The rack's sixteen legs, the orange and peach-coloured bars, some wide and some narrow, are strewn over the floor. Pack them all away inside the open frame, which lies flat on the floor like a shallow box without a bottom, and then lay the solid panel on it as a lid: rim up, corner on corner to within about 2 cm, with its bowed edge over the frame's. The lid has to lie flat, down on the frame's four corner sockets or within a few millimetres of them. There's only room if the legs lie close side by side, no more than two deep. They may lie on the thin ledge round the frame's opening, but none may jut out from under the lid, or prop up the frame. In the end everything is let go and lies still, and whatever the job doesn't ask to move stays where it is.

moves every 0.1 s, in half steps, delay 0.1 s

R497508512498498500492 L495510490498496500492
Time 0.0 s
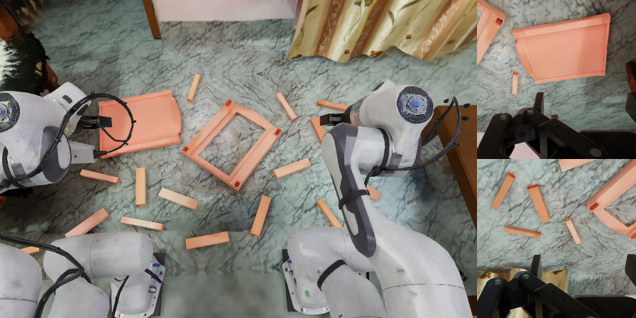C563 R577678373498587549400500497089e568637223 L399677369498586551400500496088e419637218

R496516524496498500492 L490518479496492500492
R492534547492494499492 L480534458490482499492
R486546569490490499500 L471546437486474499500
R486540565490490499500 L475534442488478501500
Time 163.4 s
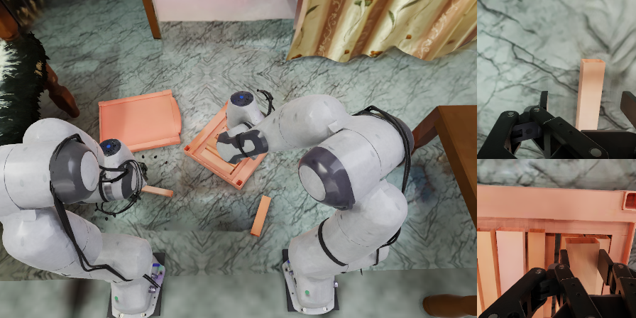C563 R504756385499600499445498416035e555615312 L410773356499600501518500598079e415611300

R504530524504508498490
R502526522504506498490
R502520520506504499490
R500516520506502499490
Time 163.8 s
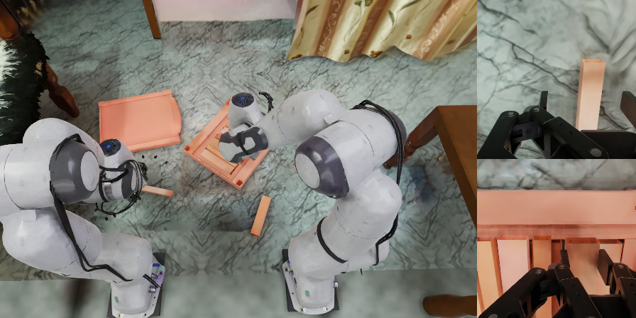C563 R506761387500600497443497418035e554617317 L410773356499600501518500598079e415611300

R500516518506502499490
R500514518506502499490
R500514518506502499490
R500514518506502499490
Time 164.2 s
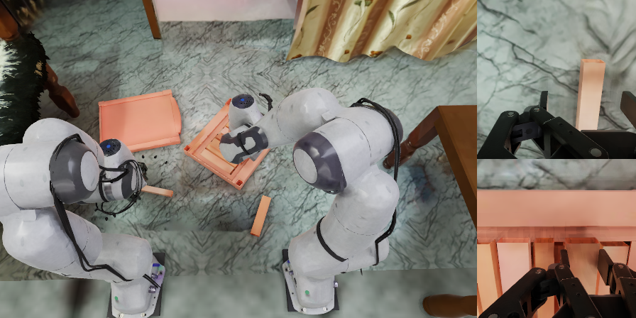C563 R506764388500600497443497418035e554618320 L410773356499600501518500598079e415611300

R501510516506502499490
R499506514506502499490
R499500514508502499490
R497498514508502499490
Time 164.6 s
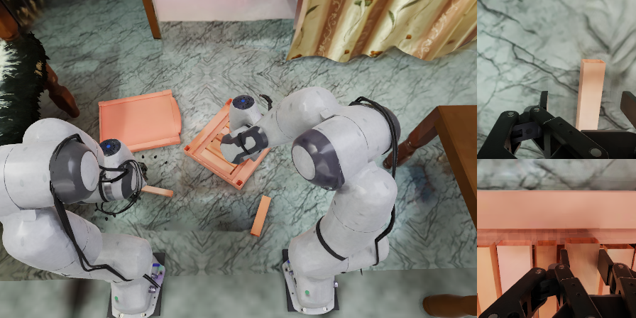C563 R506766388500600497443497418035e554619322 L410773356499600500518500598079e415611300

R497496512508502499490
R497496512506502499490
R499496510506502499490
R499496510506502499490
R499496510506502499490
R499496510506502499490
R499496510506502499490
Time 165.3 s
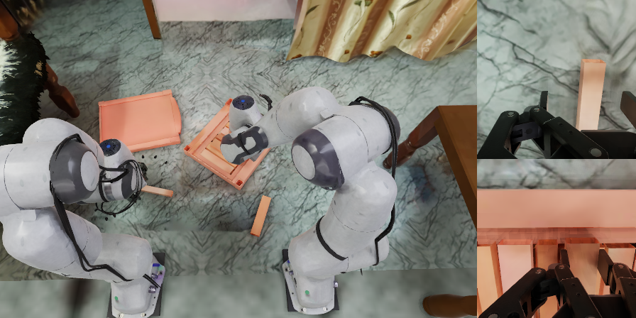C563 R506766388500600497442498418035e554619322 L410773356499600500518500598079e415611300

R497496508
R497498506
hold
hold
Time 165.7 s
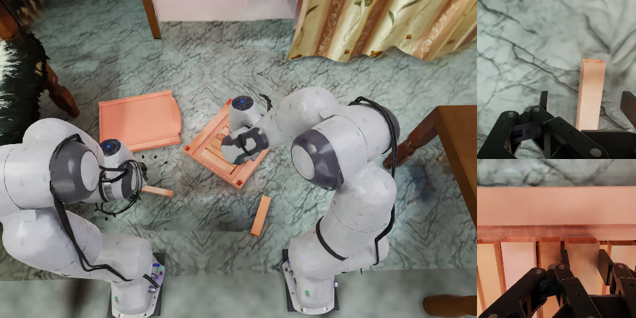C563 R506766389500600499442500419035e554619322 L410773356499600500518500598079e415611300

hold
hold
hold
hold
hold
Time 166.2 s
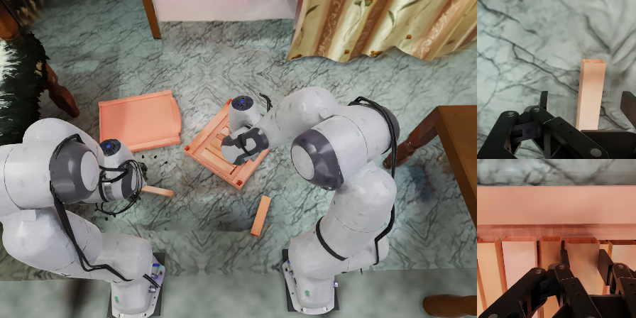C563 R506766390501600500442500419035e553619322 L410773356499600500518500598079e415611300

R500498500500500500514 L500500500500500500460
R500498500500500500510 L500500500500500500460
R500498500500500500510 L500500500500500500460
R500498500500500500507 L500500500500500500460
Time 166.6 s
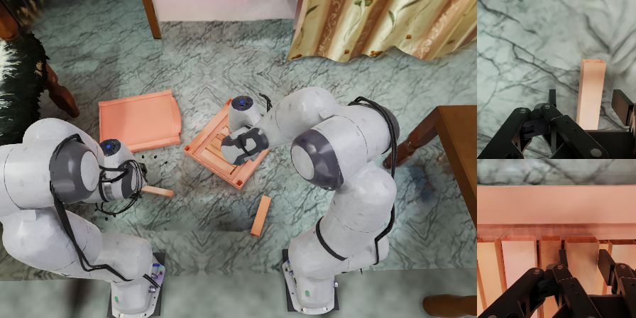C563 R506766390501600500442500419042e553619322 L410773356499600500518500598056e415611300

L500500500500500500460
L500500500500500500461
L500500500500500500471
L500500500500500500477
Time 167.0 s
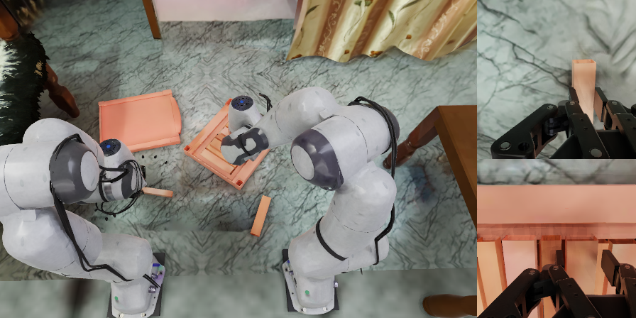C563 R506766390500600500442500419045e553619322 L410773356499600500518500598023e415611299

L500500500500500500477
L500500500500500500477
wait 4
R502486498 L500486500
R502470498 L500472500
R500452496500492502500 L500446500
R501436492500484502500 L500424504
R501438484498468504535 L507410509502502500490
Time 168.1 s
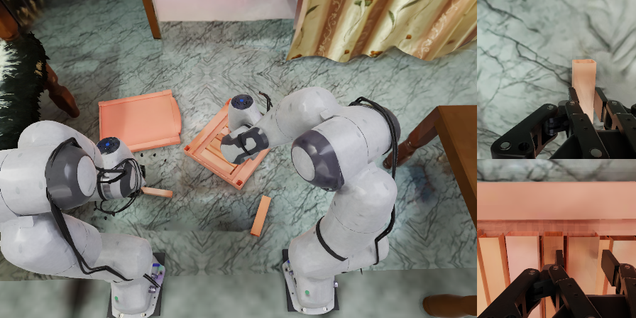C563 R506764391500600501443501418045e554618321 L410770356500600499518501598023e415610295

R502448478495456506535 L515404513
R507464470495450508535 L532416523504506500490
R509478465495448508523 L545430532504510502490
R514488457493446507511 L559452539504512502490
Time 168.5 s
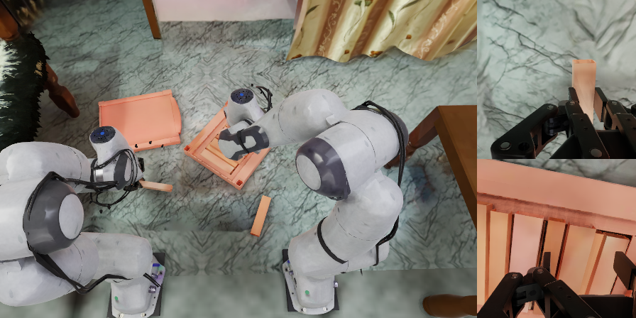C563 R505757391499600502461501408075e555616316 L413758358501600499520501598023e415609279

R516492451493446507500 L570468544502512504490
R519492447493446507500 L578480547500512502490
R521490446495446508500 L582488549498512502490
R523488442495446508500 L582496551498512500490
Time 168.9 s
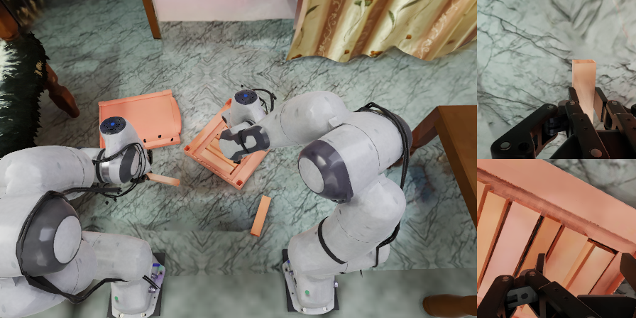C563 R505757387496600499487498401080e556615314 L422752363500600501526499597023e415609274

R525488438495446508500 L584504551498512500490
R528486434495446508500 L584512553496512500490
R530488432494446505500 L586518554494512501490
R533486427494446505500 L586520554494512501490
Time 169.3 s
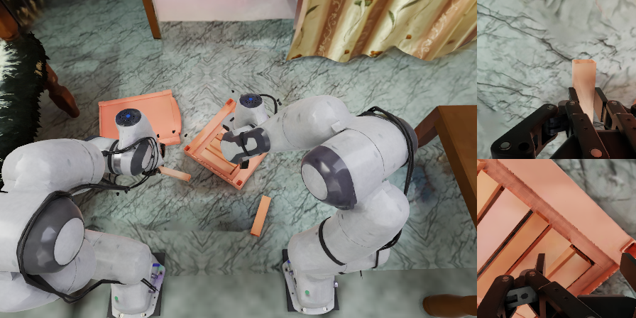C563 R508757381494600496514496401080e556614310 L432749368500600503533497594022e416609277

R533486425494446505500 L587522556494512501490
R535486421494446505500 L588524554494512499490
R537488417494446505500 L588524554494512499490
R540488413494446505500 L588524554496510500490
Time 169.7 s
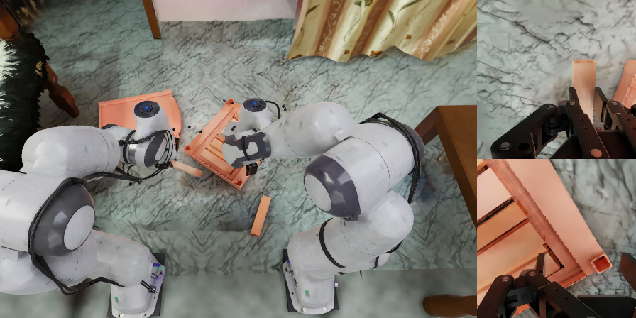C563 R511757373495599491541494409080e557612305 L444748375500600502540498592022e419609285

R540488411494446505500 L590524554496510500490
R542486405494446505500 L590524552496510500490
R541486401495444506500 L590524550494512499490
R543488397495444506500 L590526550494512501490
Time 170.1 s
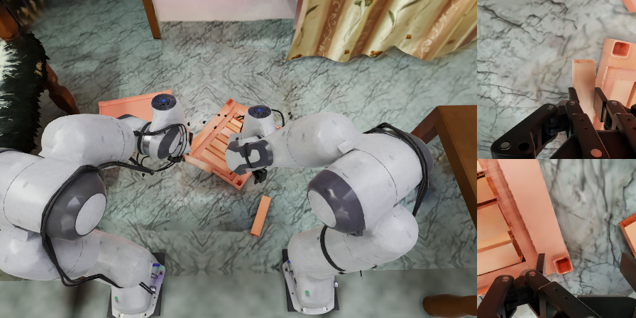C563 R516757363496599486564491424080e557611298 L455748381500600502546498589022e423610293

R545488396496446504500 L590528552496512502490
R549494394496446504500 L590534552496512502490
R551502394496448504500 L588538552496512502490
R539500421497464506500 L563536540496508502490
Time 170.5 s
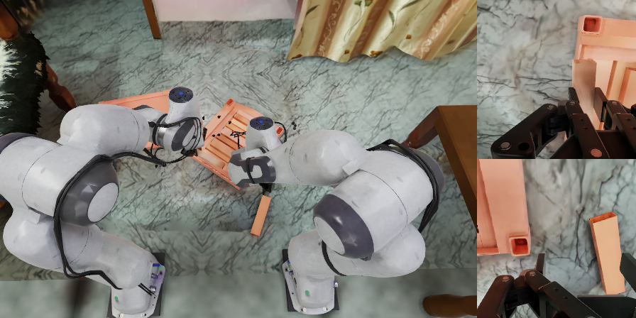C563 R521758350501598482582489445080e558610289 L467748386501600501552498585022e426612300

R537516425497468506500 L561542541498508502490
R534526433497470506500 L559546539498508504490
R529526446497474506500 L549542534498508504490
R522536460499482506500 L543554532498506504490
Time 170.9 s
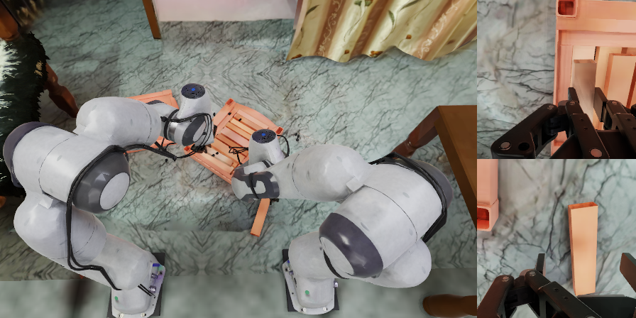C563 R526761340505598480591487460080e559609283 L475750390502600501556498583022e430614306

R515540471499488506500 L532562529499506506490
R510542479499492506500 L524568526499504506490
R506540480497494506500 L518562524
R501542484495494506500 L516560523
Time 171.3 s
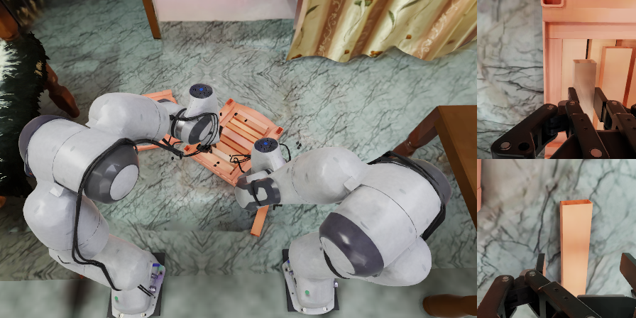C563 R529765337506598482593488465080e559609284 L479754392501600499558500582022e432617311

R499538486495496506500 L514554523
R499538488496496504500 L512552523
R501534490 L512550521
R503530492 L510548521
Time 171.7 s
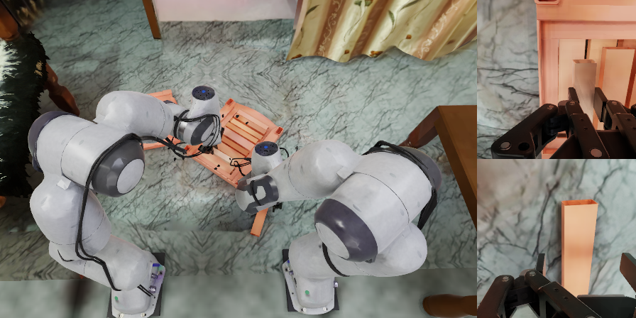C563 R528769336505598481593489466080e557610290 L480758393501600498558500582022e434618315

R503530494 L510548519
R504528496 L510548519
R504524496 L508544519
R504518496 L509540517
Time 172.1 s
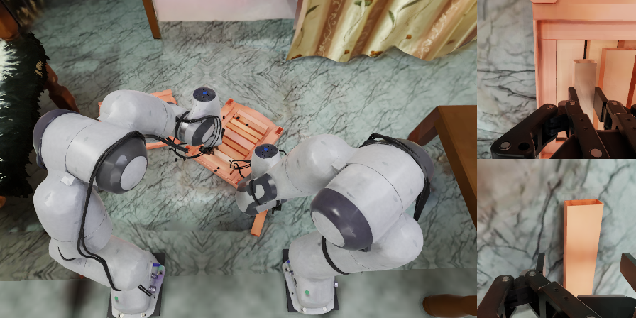C563 R528771336504598481593489466080e556610294 L481761393501600498558500582022e434619317

R506514499 L507534517
R506510501 L507532517
R506510501 L507530517
R506510501 L507530515
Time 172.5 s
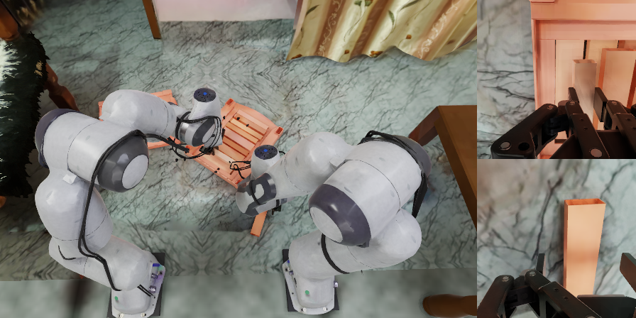C563 R528772335504598480593489466080e556610295 L481761394501600498558500582023e435620317

R506510501 L507532515
R506510501 L505532514
R506510501 L505532514
R504508500 L505532514
R502506498 L505532514
L505532514
L505530512
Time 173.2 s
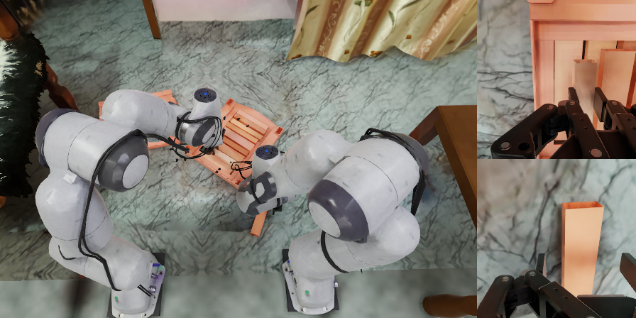C563 R529773335504598480593489466080e556611297 L481762394501600499558500581022e435620318

L503524510
L501512508
L499502506
L498492502
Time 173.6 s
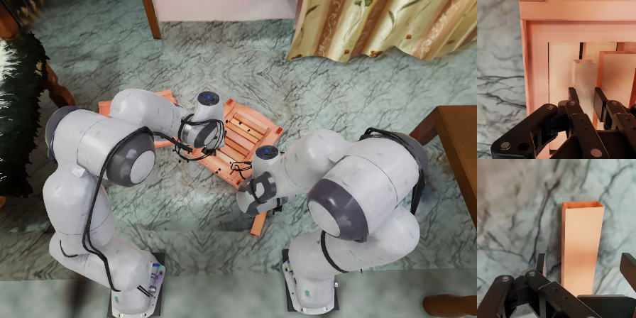C563 R529774335504598480594489467080e556611297 L482766396500600500558500581022e437623321

L496490500
L496488498
L496490496
L496490496
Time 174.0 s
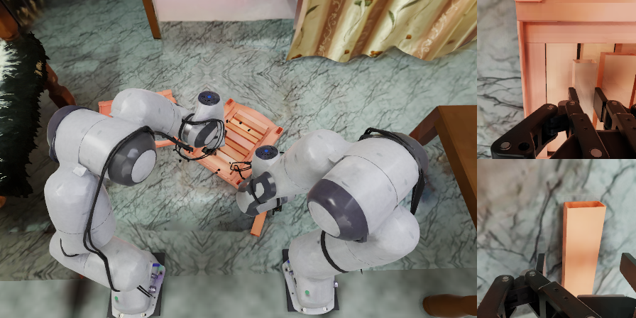C563 R529774335504598480594489467080e556611297 L482767396500600500558500581022e437623322

L496490496
L496490496
L496490496
L496490496
R500500500500500500460 L496490496500500500514
R500500500500500500460 L496490496500500500509
R500500500500500500460 L496490496500500500510
R500500500500500500460 L496490496
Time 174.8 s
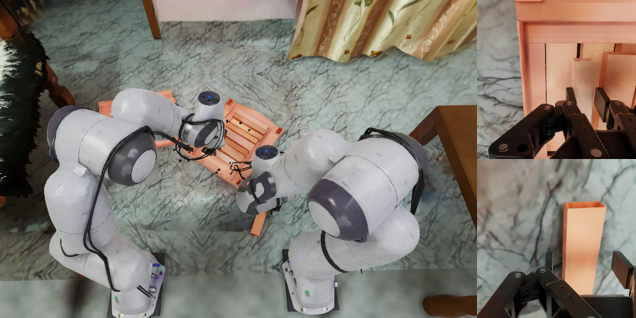C563 R529774335504598480594489467058e556611297 L482767396500600500558500581030e437623322

R500500500500500500460 L496490496
R500500500500500500461 L496490496
R500500500500500500466 L495492494
R500500500500500500468 L495494494
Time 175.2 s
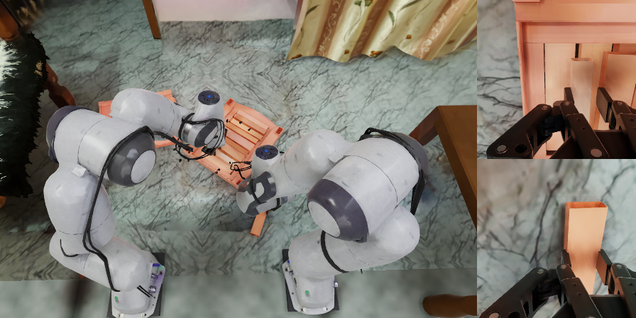C563 R529773335504598480594489467033e556611297 L482766397500600500558500581031e437623321

R500500500500500500468 L493498491
R500500500500500500468 L493500489
L493502489
L493502489
L493502489
L493502489
R500486500 L493488489
R500470500 L495472492
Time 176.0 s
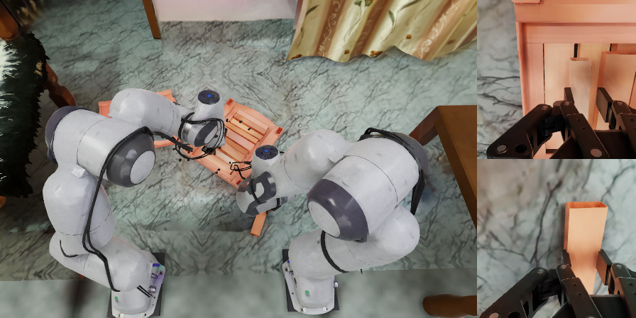C563 R529773335504598480594489467033e556611297 L482765397500600500558500581031e437622321

R498440502500502500490 L479454508500496500500
R498410504502504500490 L462442523500492500500
R486392519504514502490 L447450536500486498538
R477386532506522503490 L436466545498484498538
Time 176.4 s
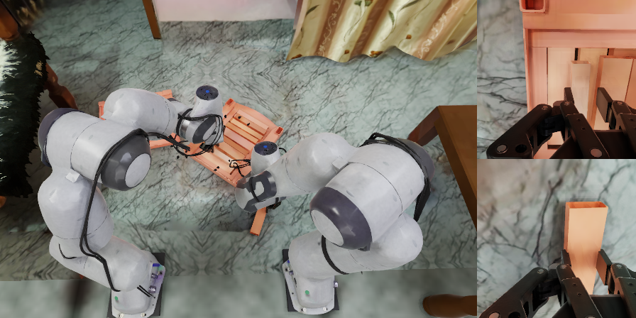C563 R528769336505597478594488467033e557610292 L479760398499600501557500582032e435620318

R469392537506530503490 L438480547498484498538
R458414545504540502490 L437494551496482496525
R449436550502548504490 L439498559496482496513
R456458542500542504490 L451500552496484496500
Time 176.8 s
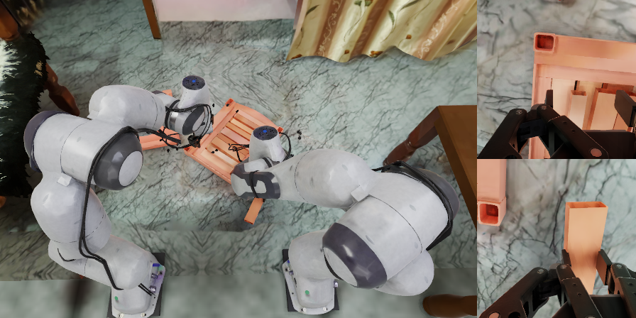C563 R524756343502598481589490456033e560609279 L468755404498600501549500587069e431619317

R456474542498544504490 L451504558497484494500
R452486544495548506490 L450510562497484494500
R453494536494544505490 L461514557497486494500
R448500542494546505490 L454518564497486494500
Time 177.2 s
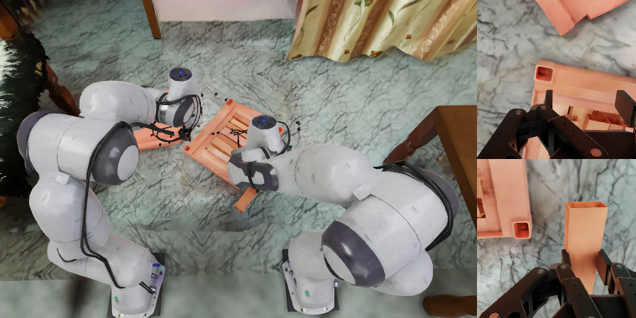C563 R519751351497599484579493440033e560609280 L458753411497600502541499591070e429619318

R444504547495548506490 L452520568497484494500
R448506542496544504490 L458522563497486494500
R446506543498546504490 L452522568497486494500
R444506543498548504490 L450522570495484494500
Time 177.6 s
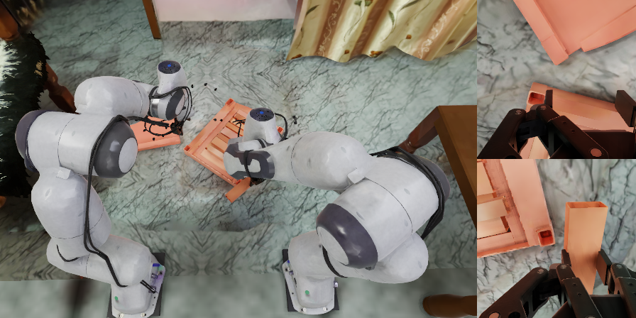C563 R513751357493599485566493425033e558609287 L449753417497600502533499594070e427621321

R451504538498542504490 L458522565495486494500
R449504538497544506490 L452522568497486494500
R448502540499548506490 L448524572497484494500
R455502534500544504490 L456524564497486494500
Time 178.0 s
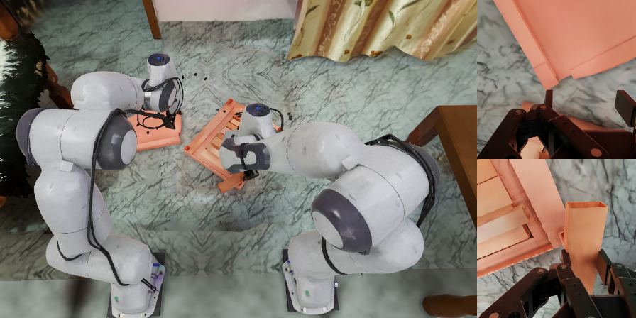C563 R508751363490599487551494414033e557610292 L440753424497600501525499597070e425623325

R453502534500546504490 L452524570497486494500
R453502534500548504490 L447524574497484494500
R457502530498542504490 L456524566499486492500
R457504528498544504490 L450524570499484492500
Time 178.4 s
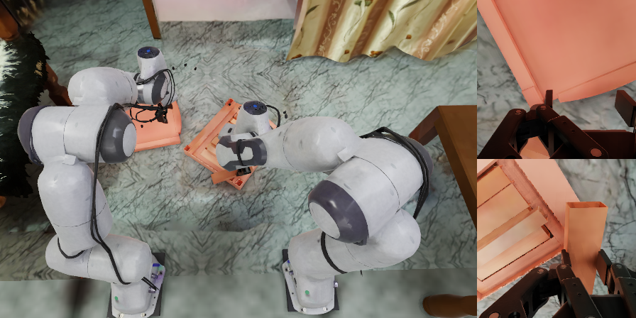C563 R503751368486599491533496406033e556610296 L430752432497600501517500599070e423625329

R457504530500548504490 L448526572499482494500
R462504527500542504490 L454526566497484494500
R462502525500544502490 L450526570497484494500
R462502525500546502490 L447526576497482494500
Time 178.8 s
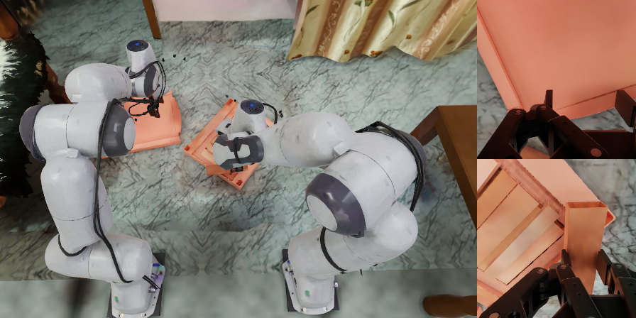C563 R498751372484599495514497401033e556611299 L421752439497600501510499600070e421629334

R464502523500542502490 L456526568499482492500
R466502521500542500490 L450528572499482492500
R466504521500544500490 L445530576499480492500
R470504519502538498490 L452530568499482494500
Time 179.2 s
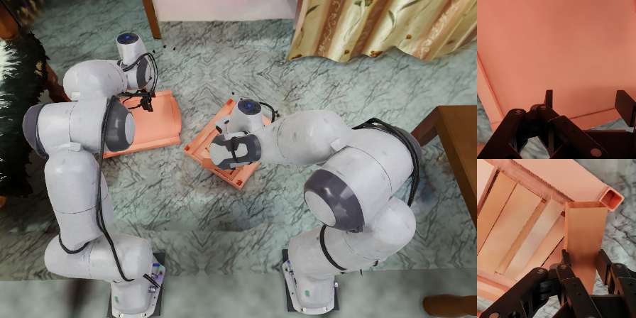C563 R494751374482598498494497400033e555612302 L412752446497600501501500600070e419633338

R468504517502540498490 L447530574499482494500
R469504515502544498490 L445532576499480494500
R473504514502540500490 L454532568499482492500
R473506512502540500490 L447536574501482492500
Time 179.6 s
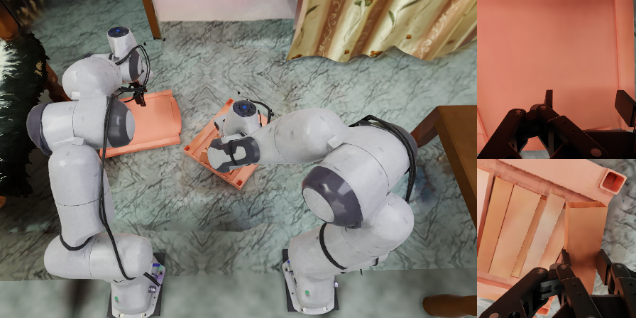C563 R491751377483598503474498403033e554612303 L403752453497600500493500600070e416639343

R477508512502540498490 L443538575501480492500
R479510510500536498490 L452538570501482492500
R479516510500536498490 L450550572499482492500
R483520511502534500490 L452560570501484492500
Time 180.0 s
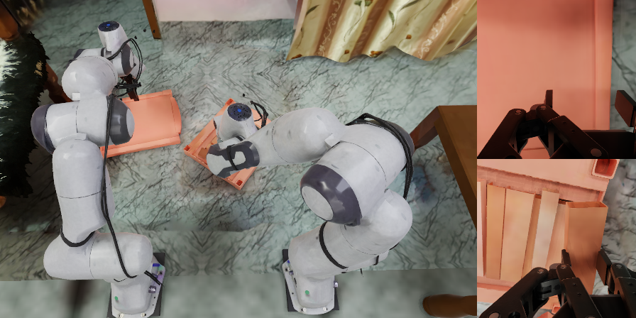C563 R489752378484599507458499409033e554613305 L394753460497600500484500599070e413646348

R485520511502530500490 L460562565501486494500
R489534509502524500490 L476574550501490492500
R493540509500518500490 L491578535501494492500
R495544510500514500490 L502578526501496492500
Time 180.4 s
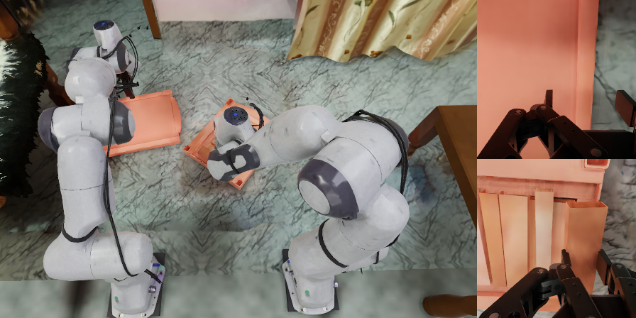C563 R487754379485598509447500415033e553614308 L387758466497600500478500598070e410654353

R495540508500512500490 L506566521501498492500
R495536508500508500490 L506558521503498492500
R495530510500506500490 L506552521503498492500
R495526510 L506550521505498492500
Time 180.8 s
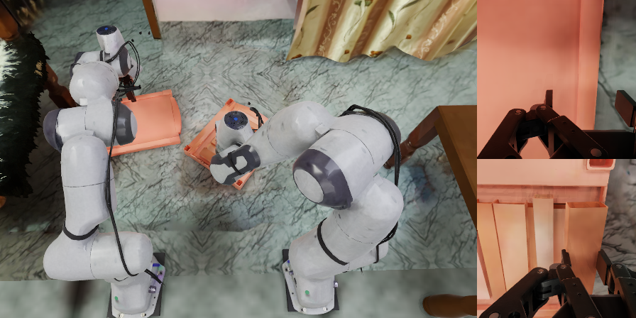C563 R488760379485598509444499417032e552616313 L387764466497600498478501598070e410659355

R495522512 L506550521505498492500
R495520510 L506550521505498492500
R495520510 L506550521505498492500
R495522508 L506550521505498492500
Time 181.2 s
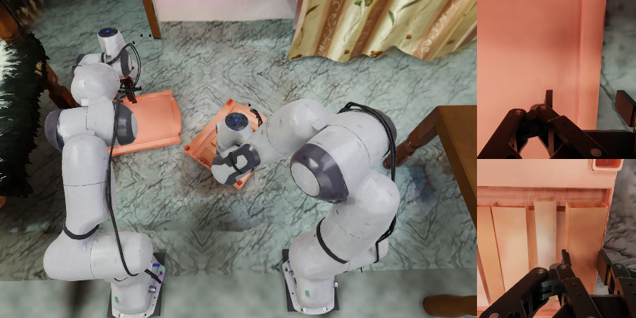C563 R488763380485598509444499417032e551617316 L387766466496600498478501598070e410660356

R495516508 L506546521505498492500
R494512505 L508540521505498492500
R494508505 L508536521505498492500
R494504505 L508532521505498492500
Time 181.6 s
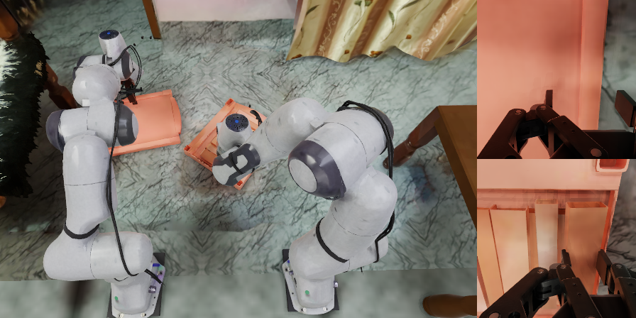C563 R488765380485599509444499417032e550618318 L386768466496600498478501598070e409661356

R494502505 L508532519505498492500
R494502505 L508532519505498492500
R495504506 L507532517503498492500
R495504506 L505526514503498492500
